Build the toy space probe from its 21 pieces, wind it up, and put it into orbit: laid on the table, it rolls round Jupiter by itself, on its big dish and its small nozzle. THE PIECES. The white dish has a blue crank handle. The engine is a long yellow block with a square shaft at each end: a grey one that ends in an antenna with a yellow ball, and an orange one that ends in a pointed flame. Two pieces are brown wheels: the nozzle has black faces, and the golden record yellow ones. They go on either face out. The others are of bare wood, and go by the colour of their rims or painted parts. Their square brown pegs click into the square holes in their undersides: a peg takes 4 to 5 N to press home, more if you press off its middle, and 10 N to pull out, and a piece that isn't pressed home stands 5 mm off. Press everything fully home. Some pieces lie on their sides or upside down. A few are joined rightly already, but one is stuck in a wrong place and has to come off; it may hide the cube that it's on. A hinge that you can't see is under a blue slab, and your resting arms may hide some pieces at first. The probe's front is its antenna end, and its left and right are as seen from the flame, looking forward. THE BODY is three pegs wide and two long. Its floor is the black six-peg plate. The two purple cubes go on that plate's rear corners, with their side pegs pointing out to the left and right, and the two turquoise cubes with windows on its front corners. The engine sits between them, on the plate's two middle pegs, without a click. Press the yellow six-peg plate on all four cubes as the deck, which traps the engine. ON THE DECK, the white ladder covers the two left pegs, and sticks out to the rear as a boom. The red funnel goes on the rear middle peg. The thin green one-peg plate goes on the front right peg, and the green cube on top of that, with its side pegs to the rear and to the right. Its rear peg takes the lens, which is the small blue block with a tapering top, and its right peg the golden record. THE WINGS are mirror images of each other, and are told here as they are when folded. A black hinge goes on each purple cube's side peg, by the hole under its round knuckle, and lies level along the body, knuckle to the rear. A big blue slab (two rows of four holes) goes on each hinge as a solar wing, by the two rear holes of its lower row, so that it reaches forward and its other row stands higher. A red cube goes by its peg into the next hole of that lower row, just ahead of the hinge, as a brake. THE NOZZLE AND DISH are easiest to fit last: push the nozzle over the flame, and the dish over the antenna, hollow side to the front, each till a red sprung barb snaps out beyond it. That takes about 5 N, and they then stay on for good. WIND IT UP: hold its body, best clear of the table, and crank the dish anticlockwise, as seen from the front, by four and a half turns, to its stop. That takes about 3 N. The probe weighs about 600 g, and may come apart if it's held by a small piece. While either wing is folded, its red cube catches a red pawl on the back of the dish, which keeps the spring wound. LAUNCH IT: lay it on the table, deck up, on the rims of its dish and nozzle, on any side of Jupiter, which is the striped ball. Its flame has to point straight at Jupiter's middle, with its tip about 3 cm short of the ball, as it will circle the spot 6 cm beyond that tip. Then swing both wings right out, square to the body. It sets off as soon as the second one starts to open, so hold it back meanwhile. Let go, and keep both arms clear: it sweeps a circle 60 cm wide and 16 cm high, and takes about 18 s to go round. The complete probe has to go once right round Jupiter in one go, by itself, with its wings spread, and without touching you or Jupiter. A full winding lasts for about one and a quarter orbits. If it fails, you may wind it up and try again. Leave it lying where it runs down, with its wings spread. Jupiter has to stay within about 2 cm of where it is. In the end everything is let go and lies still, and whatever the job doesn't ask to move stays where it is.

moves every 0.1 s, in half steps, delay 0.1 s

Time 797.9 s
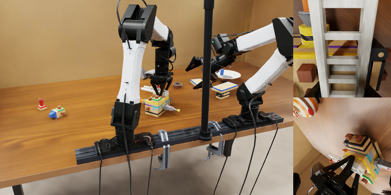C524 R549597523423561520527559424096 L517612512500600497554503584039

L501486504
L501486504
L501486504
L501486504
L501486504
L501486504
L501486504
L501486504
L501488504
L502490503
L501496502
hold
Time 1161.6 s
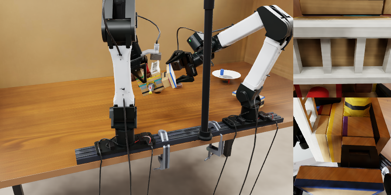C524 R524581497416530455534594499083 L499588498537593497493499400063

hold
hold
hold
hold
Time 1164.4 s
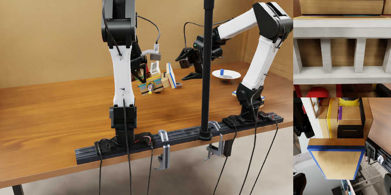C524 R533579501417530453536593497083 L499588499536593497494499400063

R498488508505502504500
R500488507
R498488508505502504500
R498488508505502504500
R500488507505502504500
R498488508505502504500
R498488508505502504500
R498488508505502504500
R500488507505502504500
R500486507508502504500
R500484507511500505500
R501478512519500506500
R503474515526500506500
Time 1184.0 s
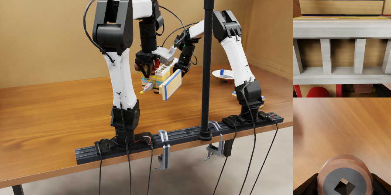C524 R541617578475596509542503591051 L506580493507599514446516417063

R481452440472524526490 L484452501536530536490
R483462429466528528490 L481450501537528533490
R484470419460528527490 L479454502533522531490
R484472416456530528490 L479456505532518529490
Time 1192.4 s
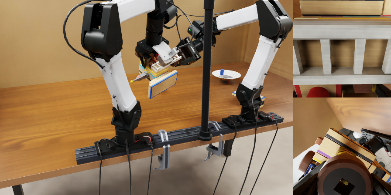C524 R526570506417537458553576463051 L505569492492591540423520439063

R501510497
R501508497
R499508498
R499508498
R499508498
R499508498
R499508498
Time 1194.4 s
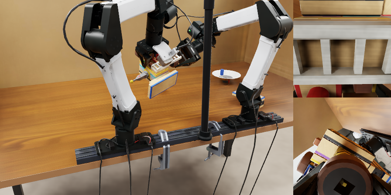C524 R526571505417537458553576463051 L505569492492591540423520439063

R488504482496498501490 L514494510507500493490
R485504474492496498490 L529486521512502485490
R485504471489494498490 L529488521512502485490
R485506467488494496490 L530488519510502483490
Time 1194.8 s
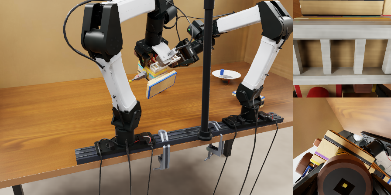C524 R524571505416537460551578465051 L504569492490591540423518439063

R484506465488492496490 L530490516508502483490
R486508469488494496490 L522492511505500487490
R486508469488494496490 L522490511505500487490
R486508469488494496490 L522490511505500487490
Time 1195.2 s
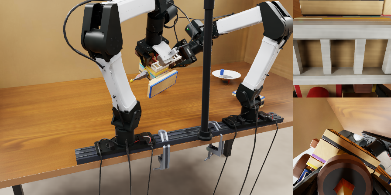C524 R522572503416537459551578465051 L505568493491591541423520440063

R491508472488494496490 L522490511507500488490
R496506476491494497490 L522490511508500487490
R497506471489490498490 L536482521513502479490
R495504465490486500490 L549474532518502473490
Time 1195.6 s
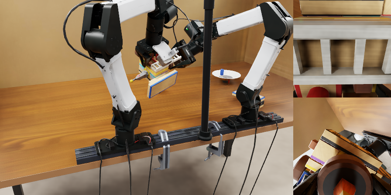C524 R521572502416537460552577463051 L505568493491591541423520440063

R495504460488484501490 L559466540522502468490
R494504456487482502490 L569460545526504463490
R496506455486482500490 L568460543523504463490
R496506452484482498490 L567462539521504464490
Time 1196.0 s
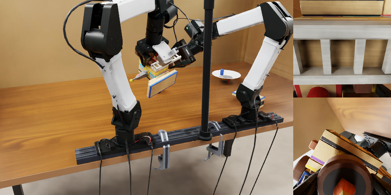C524 R520572503416537461551578463051 L504568493491590543423520440063

R495508450484480498490 L568464536520504462490
R495508450484480498490 L568464536520504462490
R497508456486482500490 L553474524513502469490
R496510462487484499490 L542482515509500474490
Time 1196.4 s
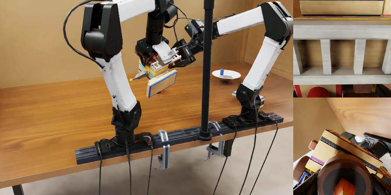C524 R521572503415537462551578463051 L504568494491590543422520440063

R496510466489486498490 L534488511505500479490
R496510466489486498490 L534488511505500479490
R497510468489488498490 L528492505503500483490
R497510471489488498490 L521496503502498484490
R496508473491490497490 L517498500501498487490
R497508478492490498490 L513498498500498490490
R498508479492492498490 L509500496499498491490
R499506484492492498490 L505502494498498494490
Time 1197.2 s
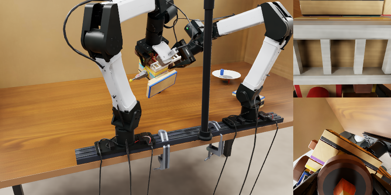C524 R520572503416537461551578463051 L504568493491590542422520440063

R498506487492494498490 L503504493498498497490
R499506488494494499490 L501504494
R499506488493494497490 L503504493
R499504488494494499490 L504504495
R499504491494494499490 L504504495
R499504491494494499490 L504504495
R499504491494494499490 L504504495
R499504491494494499490 L504502495
R499504491494494499490 L502502496
R499504491494494499490 L502502496
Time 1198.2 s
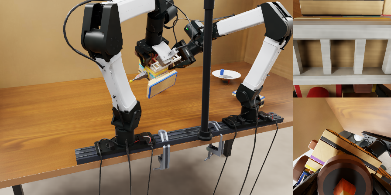C524 R521572502416537460552577463051 L504569492491591540423519440063

R497504492496496501490 L502502496
R497500495
R498500494
R499500496
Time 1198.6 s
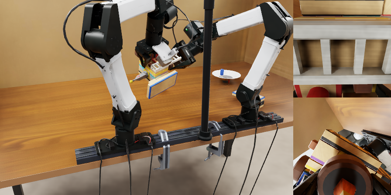C524 R520573501417537459552577463051 L504569492491591539422519440063

R499502496
R498500494
R499502496
R499500496
R499502496
R498502497
R498502497
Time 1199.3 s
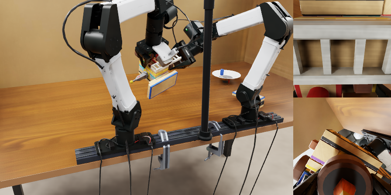C524 R520573501417537458552577463051 L504569491492591540423519439063

R499502496
R499502496497498499521
R498502497497498499521
R498502497497498499518
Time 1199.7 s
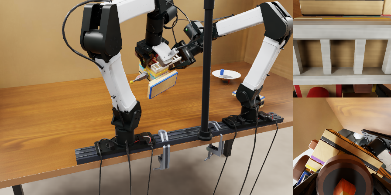C524 R520573501417537458552577463053 L505569491492591540423520439063

L493504493493500504490
R501496504 L492506491493500504490
R501496504 L494504495
R501496504 L495502496
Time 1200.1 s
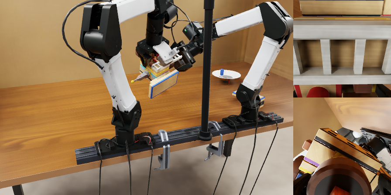C524 R520573500418537457554576463071 L505569492493591542424522439063

R501496504 L495504496
R501496504 L495502496
R501496504 L495502496
R501496504 L495502496
R501498504 L495504496
R502498506 L495502496
R501498504 L496502498
hold
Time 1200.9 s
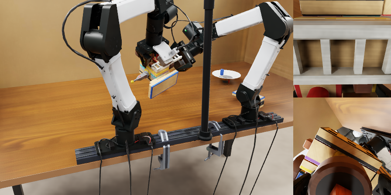C524 R520573500418536456554576462071 L505569492493591541423521439063

hold
hold
hold
hold
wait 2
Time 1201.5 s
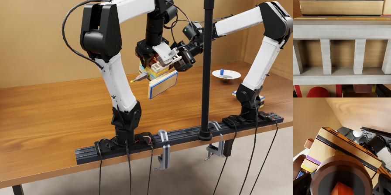C524 R520573500418536456554576462071 L505569492492591540423520439063

hold
hold
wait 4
R502498503
R505496504
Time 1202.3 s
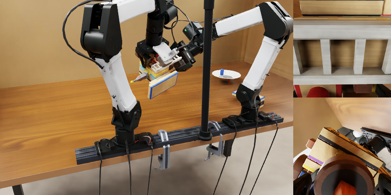C524 R520573500418536457553576462071 L505569492492591540423520439063

R513492508
R518486512
R523482516505498504500
R522480514509496506500
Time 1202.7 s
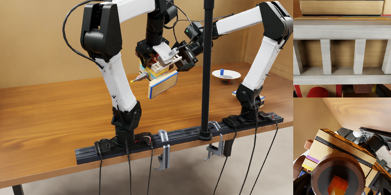C524 R523573501418538457555573459071 L505569492492591540423520439063

R519480514510496508500
R511482509510496508500
R508484509508496509500
R509486506506496505500
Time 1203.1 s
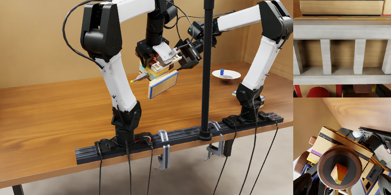C524 R527571503418538457555573460071 L505569492492591540423520439063

R512486507504496507500
R509486506506496505500
R506486505507498507500
R503488505507498507500
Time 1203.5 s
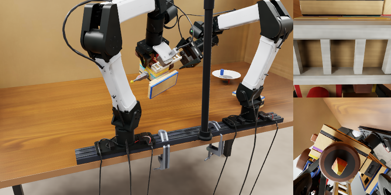C524 R529570504418538457555574460071 L505569492492591540423520439063

R502490503503498505500
R500490500
R500490500
R500492500
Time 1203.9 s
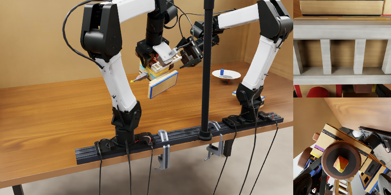C524 R529570505418537457554575461071 L505569492492591540423520439063

R498494501
R498494501
R497494499
R497494499
R497494499
R498494501
R498494501
R497494499
R497492499
R499496503501502502524
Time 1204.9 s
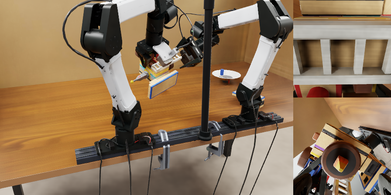C524 R530570505418537457554575462071 L505569492492591540423520439063

R502498506500504500524
R510504518498510494512
R515512526497514488500
R525522536495522482500
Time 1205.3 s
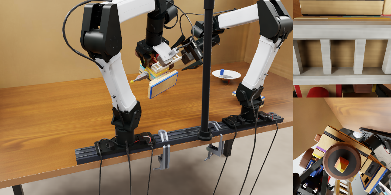C524 R530570507417537459553575460095 L505569492492591540423520439063

R531532546495530475500
R539540553491536470500
R546546553489538466500
R551548550488540465500
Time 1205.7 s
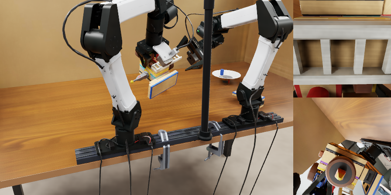C524 R534573513416543468553569452095 L505569492492591540423520439063

R556550547485540464500
R560552542485542464500
R563552539484542465500
R566552533484542465500
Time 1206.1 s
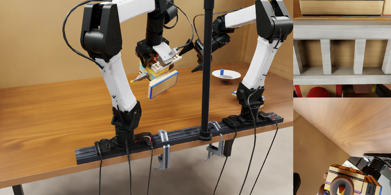C524 R543579523418555484551556434095 L505569492492591540423520439063

R569550530482542466500
R573550525482542466500
R573548523482544466500
R576548519482544466500
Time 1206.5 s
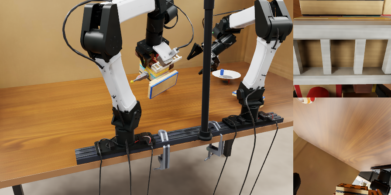C524 R554584530424565496542544420095 L505569492492591540423520439063

R578546515480544467500
R580546511479544469500
R581546508480544470500
R580544504480544470500
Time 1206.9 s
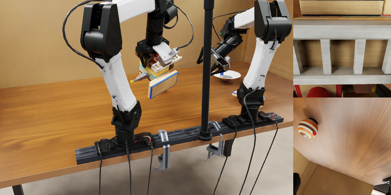C524 R565589534434575505528531409095 L505569492492591540423520439063

R582542500480546470500
R583540494480546470500
R584540491480546470500
R583540487478546471500
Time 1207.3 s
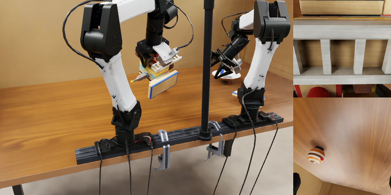C524 R577594536445582512509521403095 L505569492492591540423520439063

R584538484478546471500
R585536479478546471500
R585534476478548471500
R585534471478548471500
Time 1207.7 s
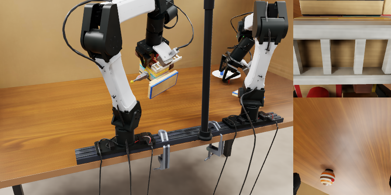C524 R589598535457589516488512401095 L505569492492591540423520439063

R584532467476548472500
R582530461476548472500
R581528459476548472500
R581528455476546472500
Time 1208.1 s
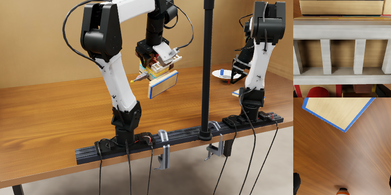C524 R601601533469594516466504406095 L505569492492591540423520439063

R578526452476546472500
R577524445475548474500
R572522446475546474500
R555518456481534479500
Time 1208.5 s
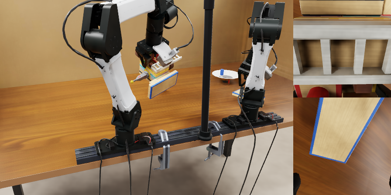C524 R612603528481598512446500416095 L505569492492591540423520439063

R546516457482530481500
R540516456483528482500
R537514455483526482500
R532512461486522483500
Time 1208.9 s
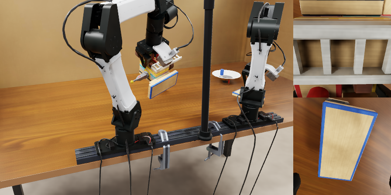C524 R618604524489599508434498425095 L505569492492591540423520439063

R527510465487520485500
R524510464488518486500
R522510465487516487500
R521510467487516487500
